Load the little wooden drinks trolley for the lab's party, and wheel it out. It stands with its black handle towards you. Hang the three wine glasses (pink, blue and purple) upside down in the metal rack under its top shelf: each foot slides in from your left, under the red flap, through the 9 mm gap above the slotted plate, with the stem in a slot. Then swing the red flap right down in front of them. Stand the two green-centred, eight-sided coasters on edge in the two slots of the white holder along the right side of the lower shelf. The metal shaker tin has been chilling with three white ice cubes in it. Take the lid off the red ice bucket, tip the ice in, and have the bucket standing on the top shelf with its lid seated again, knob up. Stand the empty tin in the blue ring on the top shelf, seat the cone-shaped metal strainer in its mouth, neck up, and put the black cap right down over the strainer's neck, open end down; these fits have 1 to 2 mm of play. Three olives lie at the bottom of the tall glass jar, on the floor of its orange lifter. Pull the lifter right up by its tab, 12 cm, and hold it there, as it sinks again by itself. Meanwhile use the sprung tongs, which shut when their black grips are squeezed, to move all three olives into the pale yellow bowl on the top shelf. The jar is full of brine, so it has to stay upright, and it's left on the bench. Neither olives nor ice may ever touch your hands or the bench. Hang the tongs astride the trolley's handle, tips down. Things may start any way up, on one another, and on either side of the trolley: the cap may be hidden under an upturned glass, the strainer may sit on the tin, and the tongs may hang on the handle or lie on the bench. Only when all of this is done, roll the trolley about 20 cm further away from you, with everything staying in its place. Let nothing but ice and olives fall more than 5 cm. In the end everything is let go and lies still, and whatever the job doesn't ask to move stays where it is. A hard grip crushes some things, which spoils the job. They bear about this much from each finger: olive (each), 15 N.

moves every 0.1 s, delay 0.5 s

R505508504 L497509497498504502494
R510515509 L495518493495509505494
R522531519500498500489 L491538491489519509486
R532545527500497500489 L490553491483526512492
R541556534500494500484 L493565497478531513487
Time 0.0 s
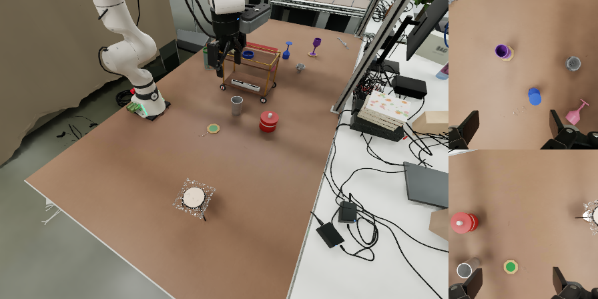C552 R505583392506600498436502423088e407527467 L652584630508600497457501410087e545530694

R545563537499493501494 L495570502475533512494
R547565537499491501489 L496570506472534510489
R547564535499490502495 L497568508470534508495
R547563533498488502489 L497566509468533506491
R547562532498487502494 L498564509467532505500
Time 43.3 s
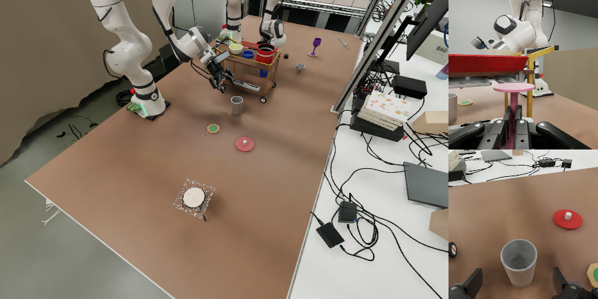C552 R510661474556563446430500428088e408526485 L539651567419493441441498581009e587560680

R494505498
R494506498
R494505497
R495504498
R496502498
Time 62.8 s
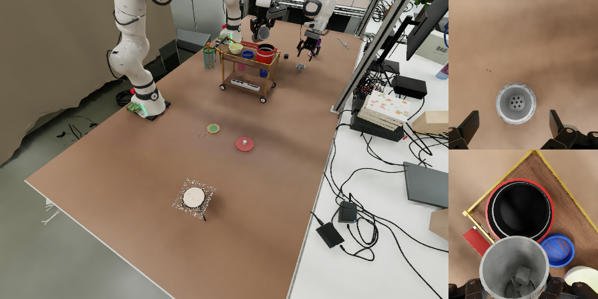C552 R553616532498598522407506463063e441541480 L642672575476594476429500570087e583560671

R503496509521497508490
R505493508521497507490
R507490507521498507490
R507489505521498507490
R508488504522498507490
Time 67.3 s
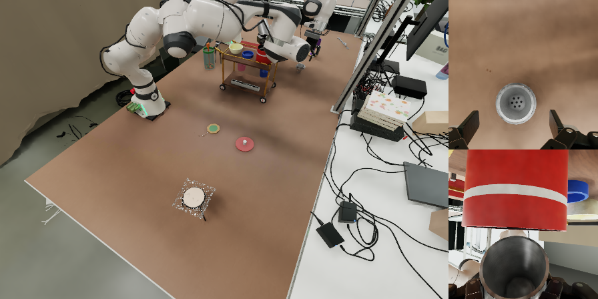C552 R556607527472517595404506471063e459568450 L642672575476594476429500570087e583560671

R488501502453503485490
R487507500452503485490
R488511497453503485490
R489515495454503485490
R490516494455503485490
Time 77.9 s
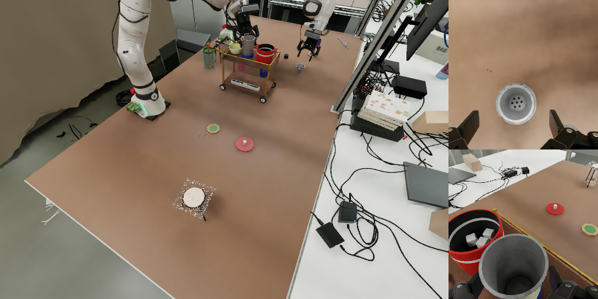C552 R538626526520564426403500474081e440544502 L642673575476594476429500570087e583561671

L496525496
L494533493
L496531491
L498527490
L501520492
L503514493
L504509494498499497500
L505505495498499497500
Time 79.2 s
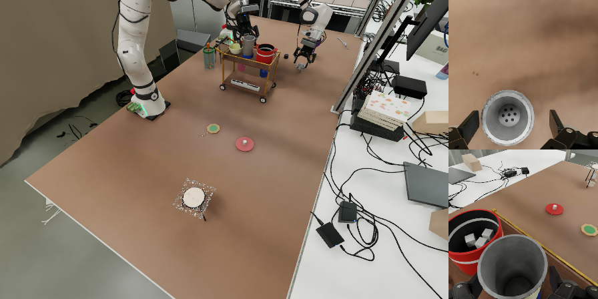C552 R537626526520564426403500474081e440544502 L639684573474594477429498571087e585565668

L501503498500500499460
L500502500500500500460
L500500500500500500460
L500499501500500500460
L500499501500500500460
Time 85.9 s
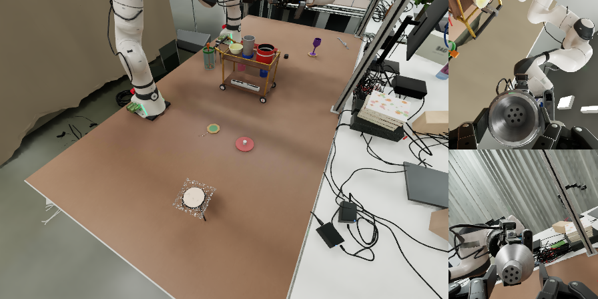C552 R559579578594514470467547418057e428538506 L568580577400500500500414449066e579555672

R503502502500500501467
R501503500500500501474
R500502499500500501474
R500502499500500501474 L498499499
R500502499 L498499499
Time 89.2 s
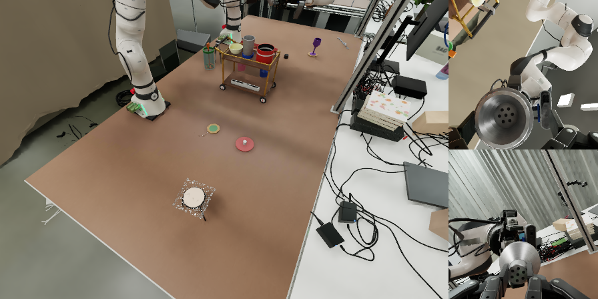C552 R563581579594515470467547419027e430540507 L567580577400499501500413450087e579556672

R499495497 L508501501
R499496497 L517501501
R499496497 L531501501
R499498497 L542502502
R499499497 L541504503
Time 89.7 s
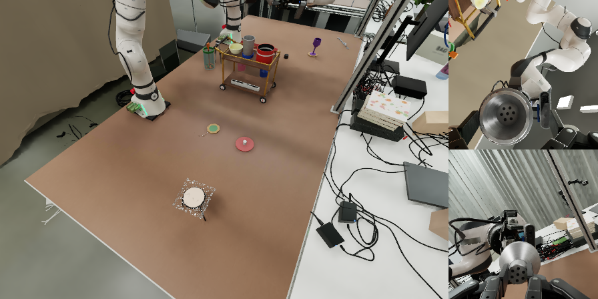C552 R562581580594515471467548419027e430540507 L569580577400500499501413450087e579556672

R499500498 L537506503501503502500
R499501498 L525507502501504502500
R499501499 L514507502501504502500
L507506501501504501500
L502504501501504500500
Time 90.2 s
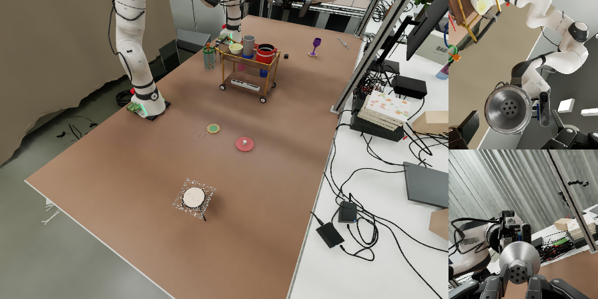C552 R562580580594515471467548418027e430539507 L576579577400502497500413451087e581558672

L501503501501503500500
R499501498 L500503501501503500500
L501504501
L501504501
L501503501
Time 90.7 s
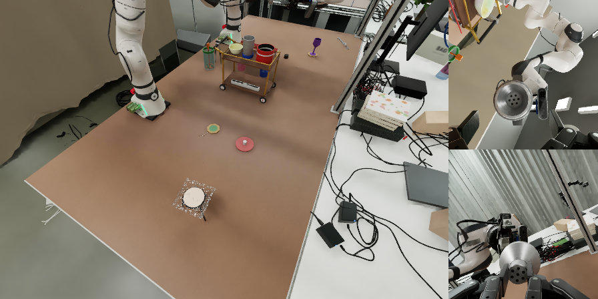C552 R562579580594515471467548418027e430539507 L583580577400500497502413451087e586566669

hold
hold
hold
L499498501
hold
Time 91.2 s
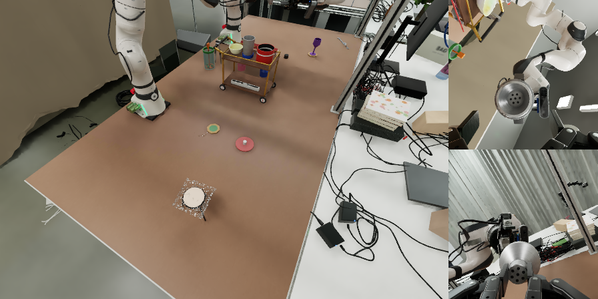C552 R562580580594515470467547418027e430539507 L583581577400500499500413450087e587567668

hold
hold
R496503496502501505490 L503509503498499497500
R493505492504502510490 L506518504495498494500
R486508478508503520490 L514537511488497487491
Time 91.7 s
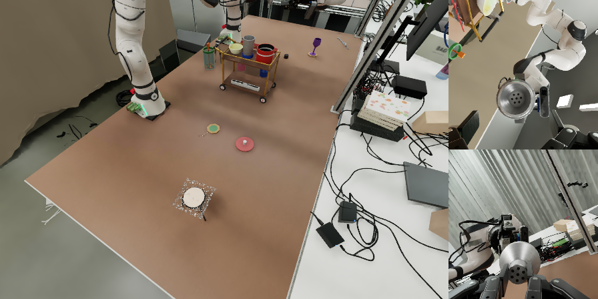C552 R562580580594514470467547418027e429539506 L584581577400500500500413450087e587568668

R480508467512503528490 L521553517482495482491
R477507456515502533490 L528565524477494476489
R475504449516501535490 L531570531474494473500
R474504445516501535490 L530571538473496470494
R474506445516501534490 L528570542473498468500
R474508445517501534490 L526569546473501466494
R476510446518502535490 L525569548474503465500
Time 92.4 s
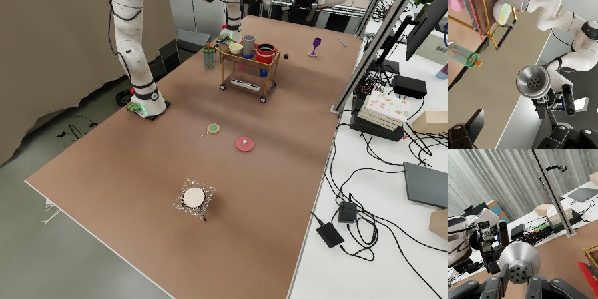C552 R556584571584542466448546428027e425535502 L589594581401514498488408461078e587566671

R478511446518502536490 L524569551475505464494
R480512445517503537490 L523569553477507464500
R485511455516502534490 L522570555478509463494
R491510467515502530490 L522570556480511462500
R499509483513501523490 L522570556482512461500
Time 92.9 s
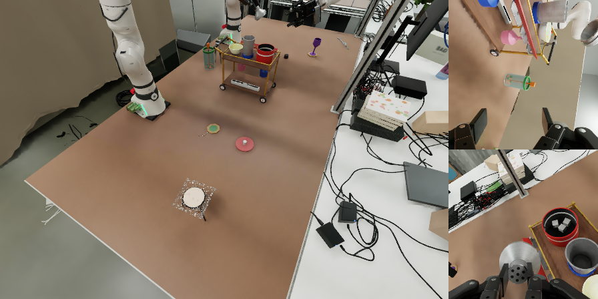C552 R546587550555579475427532440027e416529492 L603618592411543487458410489070e584557679

R506509495510500517490 L522569556484514461500
R510506504507499511490 L521569554486515461500
R512503507505499506490 L521568553488516461500
R512499507504499503490 L517562546492516464500
R511497506503499502490 L514555540494515468500
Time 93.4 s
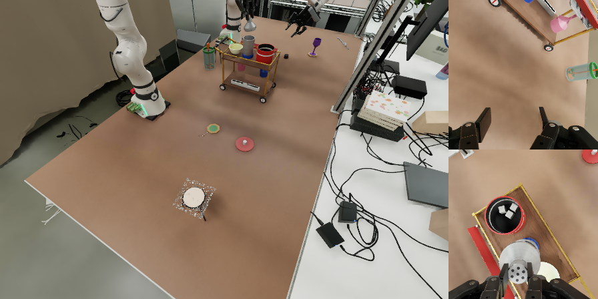C552 R535592527512599492413506450027e416528487 L617646609438574476422441521062e573544689

R510496505502499502490 L508540529497512475500
R510497505 L505529521498509481500
R511498505 L502514513499505488500
R510498505 L500505508499503493500
R506497503 L500500506499501495500
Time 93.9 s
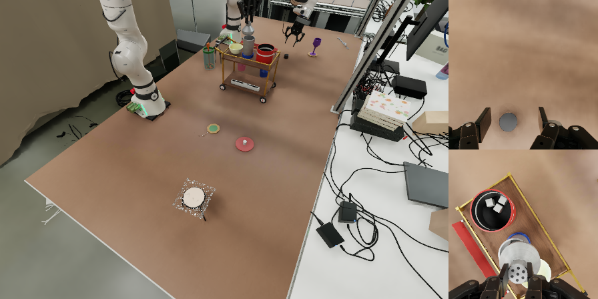C552 R535595527504600497413501451027e421530486 L628672624470591470411485543062e567538693

R503497501 L500499505499501496500
R500497500 L499499505499500497500
R498498499 L498499505
R498499498 L497499505
R498500498 L498498503
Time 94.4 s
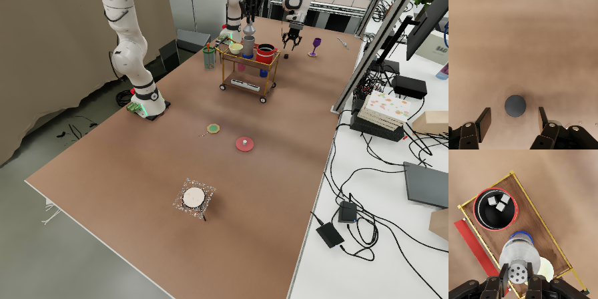C552 R537595528502600498413501450027e424531486 L630679628480594471413497549062e566538693

R498500497 L498498502
R498500498
R498500498
R498500498
R498500498 L501501498
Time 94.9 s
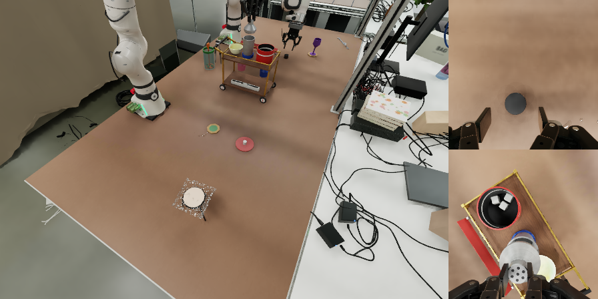C552 R538594529502600499414501450027e425532486 L630679629482594471413499550062e565538693

R498500498 L501501499
R498500498 L501501499
R498500498 L501501499
R498501498 L501501499
R498501498 L501501499
L501501499
L501501499
L501501499
L501501499
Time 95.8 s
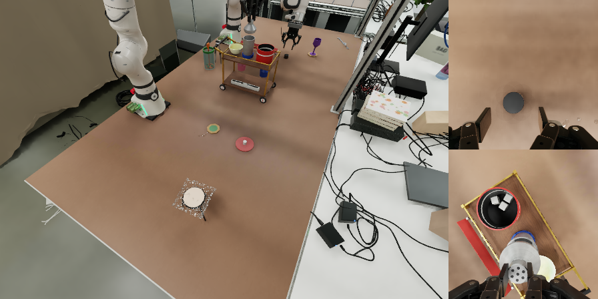C552 R537594528502600499413501450027e425532486 L629679629483594470413500549062e564537693

R502500501 L501501499
R502500501 L501501499
R502506501 L501501499
R503512501 L501501499
R503517502 L501501499
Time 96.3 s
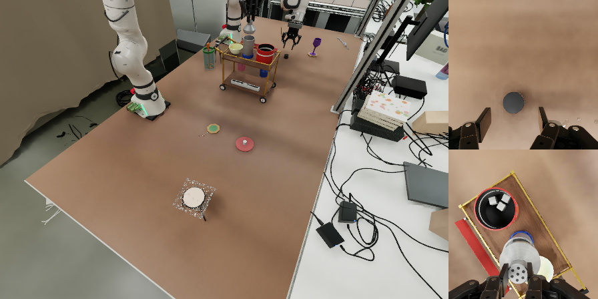C552 R537594528501600498413500450027e424531486 L629679629483594470413500549062e564537693

R504519502
R504514502
R504508501
R504504501
R504501501
R503501501
R502501501
R501502500
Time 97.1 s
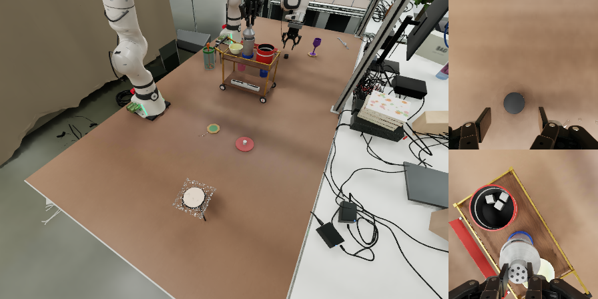C552 R536599528501600498414500450027e424531486 L629679629483594470413500549062e565537693

R501503500
R500503500
R500503500
R500504500
R500504500
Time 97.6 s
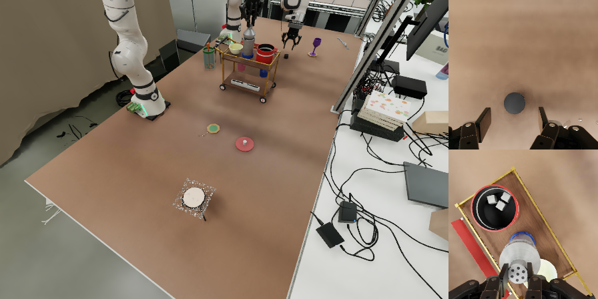C552 R537599528502600498414501450027e424531486 L629679629483594470413500549062e565537693

R500504500
R500504500
R500504500
R500504499
R500504499
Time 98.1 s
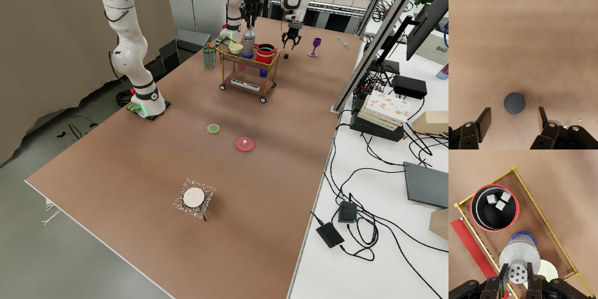C552 R537601528502600498414501450027e424531486 L629679629483594470413500549062e565537693

R500503499
R500503500
R500503500
R500503500
hold
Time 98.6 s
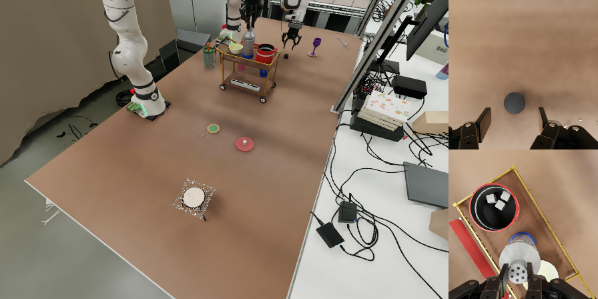C552 R537602528502600498414501450027e424531486 L629679629483594470413500549062e565537693

hold
hold
hold
hold
hold
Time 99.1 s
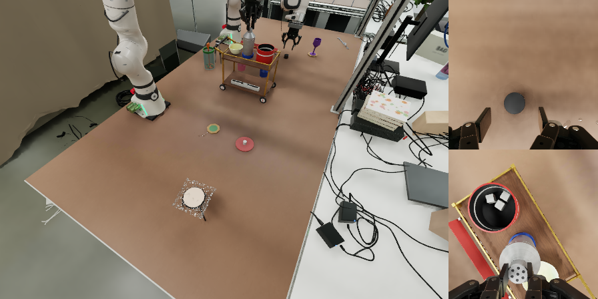C552 R537603528502600498414501450027e424531486 L629679629483594470413500549062e565537693

hold
R500501500500501499518
R500501500500501499518
R500501500500501500518
R499500500500500500510
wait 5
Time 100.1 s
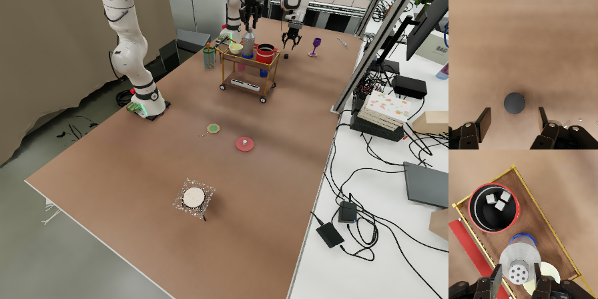C552 R538603528503600498413502450045e424531486 L629679629483594470413500549062e565538693

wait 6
L501507498
L502515496
L501524494
L501532491
L502532489
L502528489
L504522489
L505517490
L507512492
L507509493
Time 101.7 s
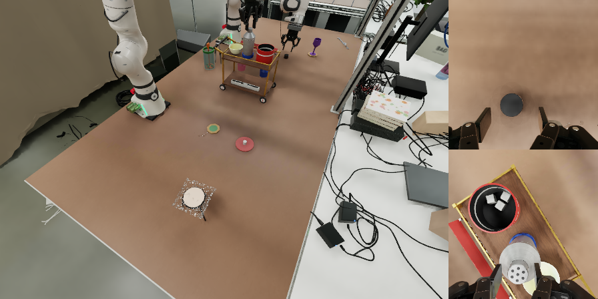C552 R537603528503600498413502450045e424531486 L628684629482594470413499549062e568539693

L507507494
L506506494
L506506495
L504506496
L503505497501501499460
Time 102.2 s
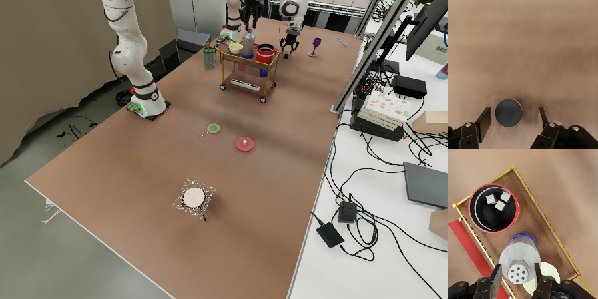C552 R537603528503600498413502450045e424531486 L627689627481593470413498549062e571542691

L502503500501501499460
L502501501501501499460
L502500503501500500460
L501499503500500500460
L500499502500499500466
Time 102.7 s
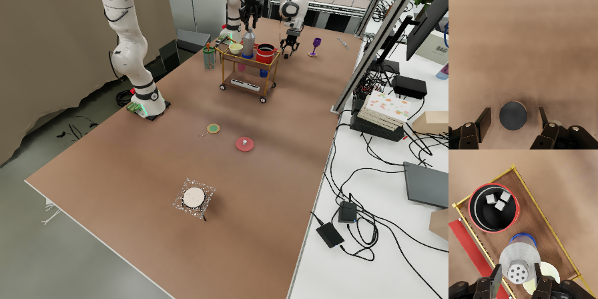C552 R537603528503600498413502450045e424531486 L628690625483594470413500549060e572542691

L499499501500500500466
L498499501500500500466
L498499501
L498499501
L498499501
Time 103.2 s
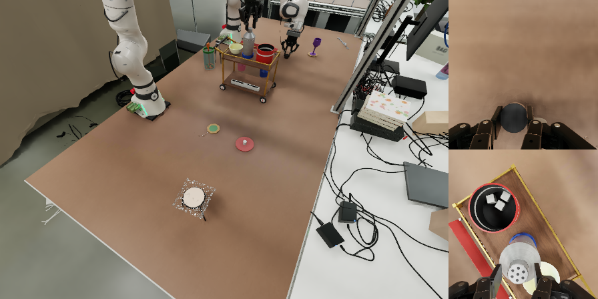C552 R537603528503600498414502450045e424531486 L629691625483594470413500550034e573543690

L498499501
L498499501
L498499501
L498499501
L498499501
L498499501
L498499501
L498499501
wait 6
R500490500 L501490499
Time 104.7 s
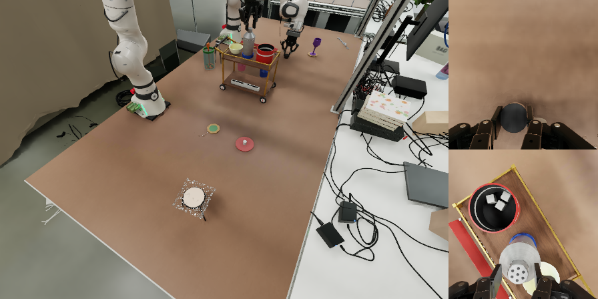C552 R537603528503600498414502450045e424531486 L629691626483594470413500550034e572543691

R499479500 L501482499
R499466500 L498470494
R499457501 L493461490
R499464495500504501500 L481448477499500503490
R499476489500507501500 L472439467498500504490
R500498470501512501500 L462434458497501505490
R500515455501516501500 L456432454496501506490
R498531437501518502500 L452435453496502507490
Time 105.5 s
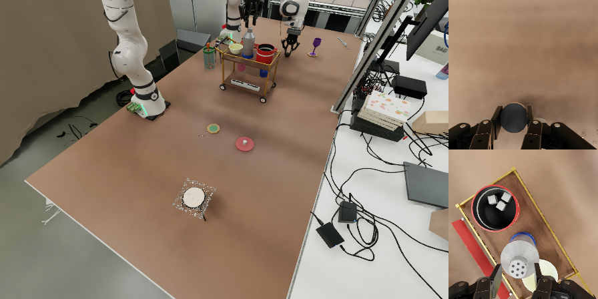C552 R537596528503600498414502450045e423531486 L630685625485594470414502551034e568540691

R497542427501519500500 L451437453496502507490
R495548423501519499500 L451440452495502507490
R493550423500518499500 L452441450494502507490
R491551425500517499500 L452442449494503508490
R491551426500515498500 L451443448494503508490
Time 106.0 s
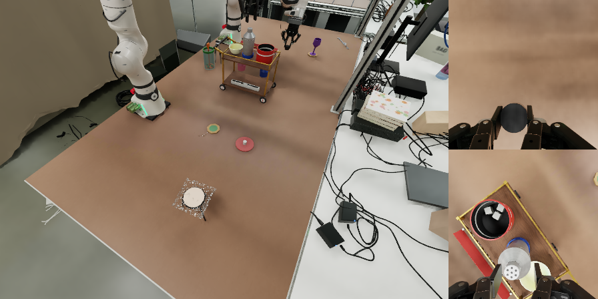C552 R536594517501600499409501459045e421530484 L618663610480592466416502554034e554533691

R492551428500514498500 L451443446494503508490
R493552428500513498500 L450444445494503508490
R494552429500513498500 L449445444494503508490
R495553429500512498500 L449446444493503509490
R497555430500512499500 L449447444493504509490
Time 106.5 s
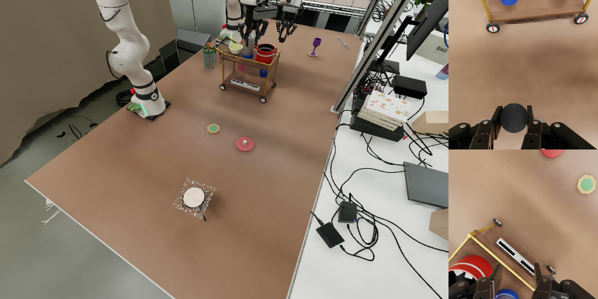C552 R535612487499600499402499480045e417528479 L599643592473588461419501558034e540529691

R499557431501511499500 L449447444493504509490
R502559431500511499500 L449448443494504509490
R503561431500511499500 L448448442494504510490
R503562431500511499500 L447449441494504510490
R503563431500510500500 L447450439493504511490
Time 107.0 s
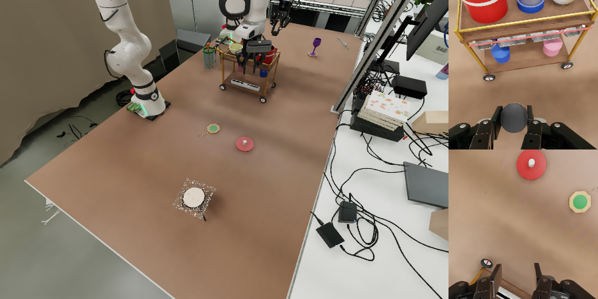C552 R530630458500600499400500498045e417529474 L579624572465582455422502563034e533528691

R503564432500510500500 L448453438493504511490
R504565433500510500500 L451455437493504511490
R507561441500508500500 L459462440495503510490
R509557448500505499500 L466468444496501509490
R511546464 L479479455498500507490
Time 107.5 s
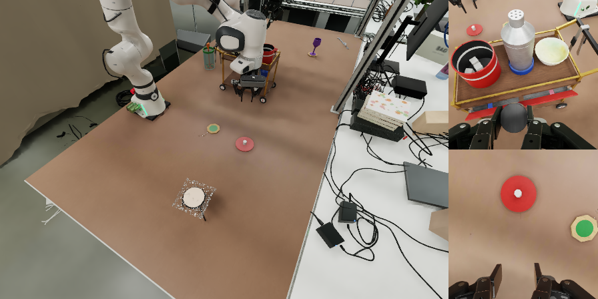C552 R527649434500600500401500513045e424532467 L560608555459577451426504567034e531528689

R512536475 L489488464500499505490
R513522488 L499494474501498504490
R514512495 L505495481501498503490e515507486
R513506498 L507496485500498503490e512505489
R512504499 L508496488
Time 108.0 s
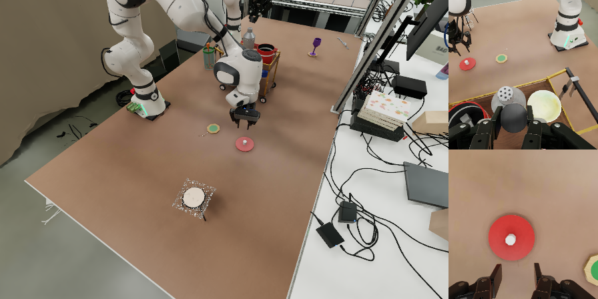C552 R523670411499600500403499525045e434539457 L540595538451570448430503571034e534530685

R511505499 L507496490
R510506500 L507496490501498502490
R509506500 L507497491
R507506500 L505499493
R505504500 L502500496
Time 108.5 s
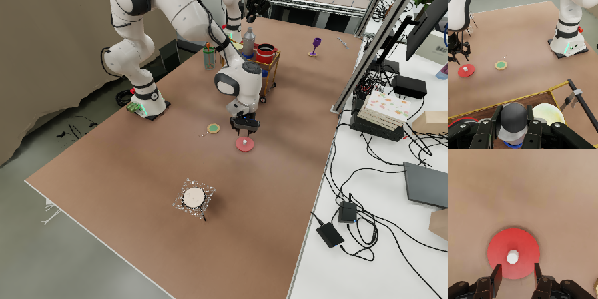C552 R523675406499600500403499525045e438543453 L537593533449569448430502571034e538531681

R502501499
hold
R499498499 L499500502
R499498500 L500500503
R499499501 L500500503
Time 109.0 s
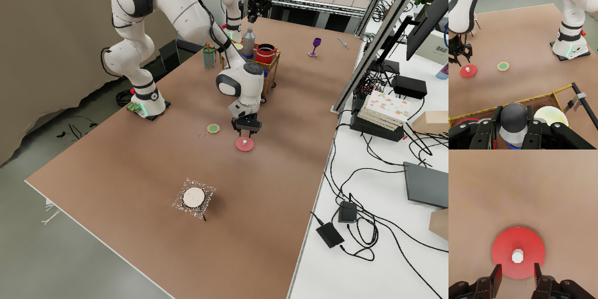C552 R526677406500600500403500524045e439544452 L538592530449568448429500570034e540532680

R499499502 L500500503
R498499502 L500500503
R498499501 L500500503
R498499501 L500500503
R498499501 L500500503
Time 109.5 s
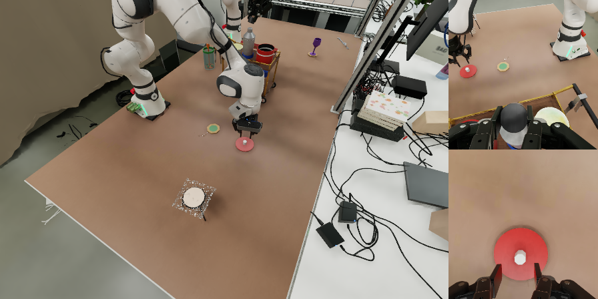C552 R527677406501600500403500524045e439545452 L538592530449568448429500570034e541532679

R498499501 L501504503
R498499501 L502509503
R498499501 L503513504
R498499501 L504516503
R498499501 L504515502
R498499501 L503513500
R498499501 L502511499
R498499501 L502510498497501500490
R498499501 L502508498497501500490
R498499500 L501506498497501500490
R499498500 L501504497497501500490
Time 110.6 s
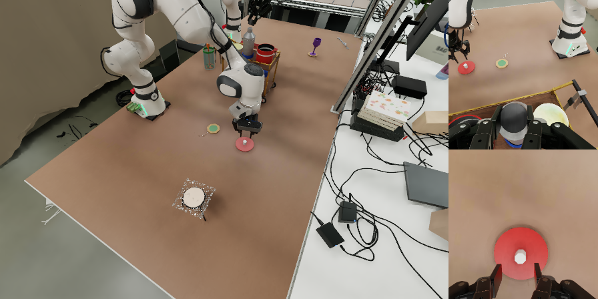C552 R527677406501600500403500524045e439545452 L539596531449569449428498570034e541532679

R499499500 L501503497497501500490
L499503495497501500490
L497503492497501500490
L495502491497501501490
L493502490497501501490
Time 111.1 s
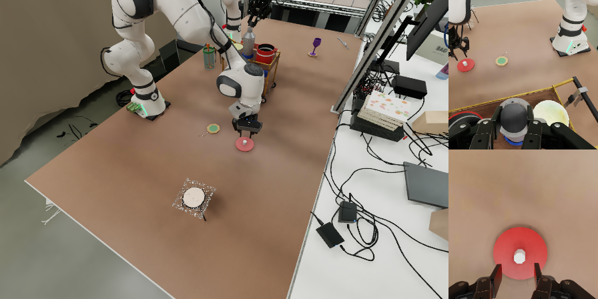C552 R526677406500600500403500524045e439545452 L539598531449570449428498570034e541532679

L494502491
L495502492
L496501493
L497501493
L497502494500501499490
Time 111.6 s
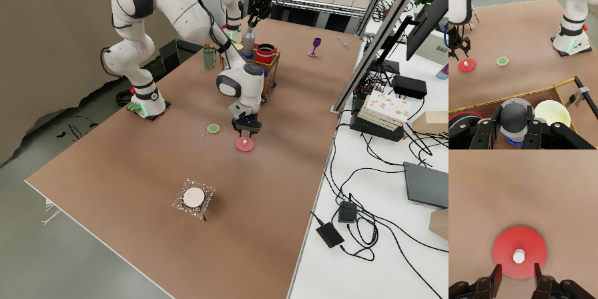C552 R526677406500600500403500524045e439544452 L539598531450570449428499570034e541532679

L497503495503501498490
L497503496506501495490
L498503497509500493490
L498504498511499491490
L499504499513499490490
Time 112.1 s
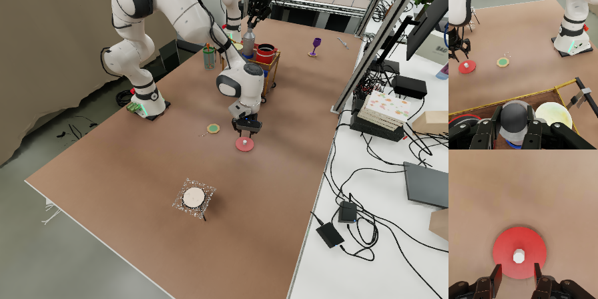C552 R526677406500600500403500524045e439544452 L538598530450569448428500570034e541533678

L500504501515499490490
L501505502516499490490
L503506502516499490490
L503507502516498490490
L504507502515498491490
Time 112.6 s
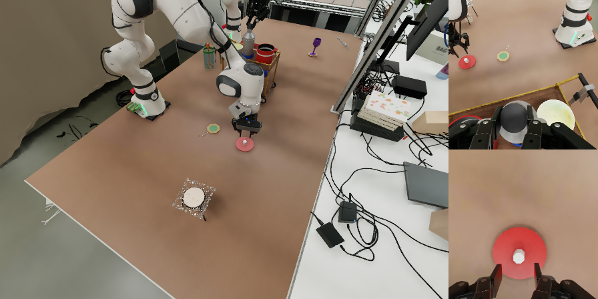C552 R526677406500600500403500524045e439544452 L537599528457577453429504571034e542534676

L504508502514498492490
L504509503512498494490
L505510503510498495490
L505510503509498496490
L505510504508497497490
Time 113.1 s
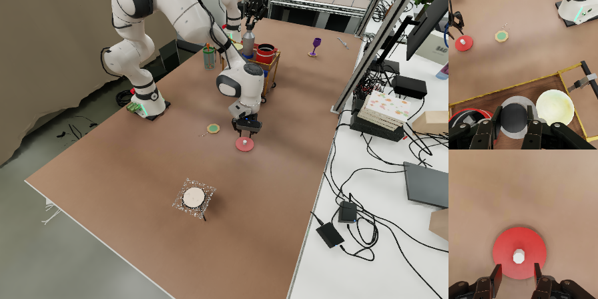C552 R526677406500600500403500524045e439544452 L536600528469588465430504571034e542536671

L504508504507497498490
L504507504506497498490
L504507505505498498490
L504506505505498499490
L504507505505498499490
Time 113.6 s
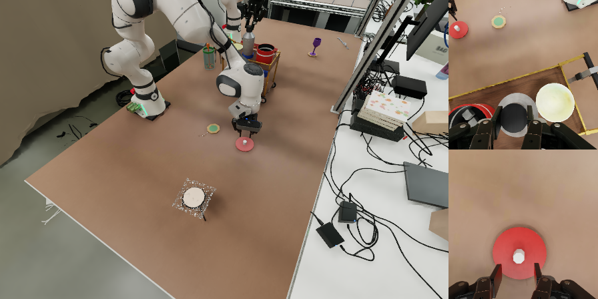C552 R526677406500600500403500524045e439544452 L536602527474592471430503572034e543538667

L504507505505498499490
L504506504504498499490
L502506503503499499490
L502505502
L501505502
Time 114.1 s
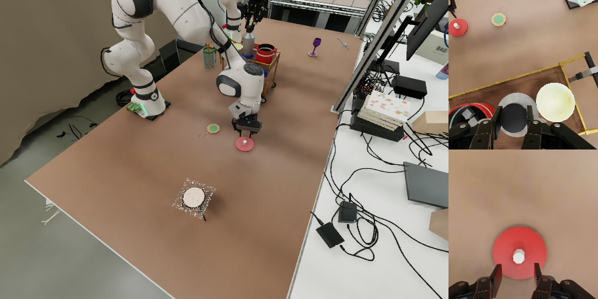C552 R526677406500600500403500524045e439544452 L536602528475593472430502571034e543539666

L501505502
L501505502
L501505502
L501505502
L501505502
